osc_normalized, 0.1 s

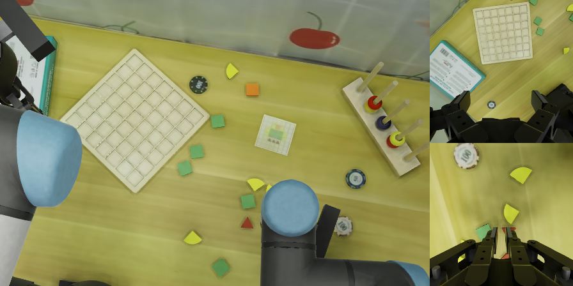R 216 -95 49, -2 -7 -100, -97 25 1, 13. L 325 314 331, 0 -2 -100, -67 -74 1, 85. Camera 138 15 1012, 23 3 -97, 13 -99 0

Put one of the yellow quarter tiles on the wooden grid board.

[-0.032, -0.032, -0.020, -0.007, -0.002, -0.004, 0.25, 0.000, 0.000, 0.000, 0.000, 0.000, 0.000, -1.00]
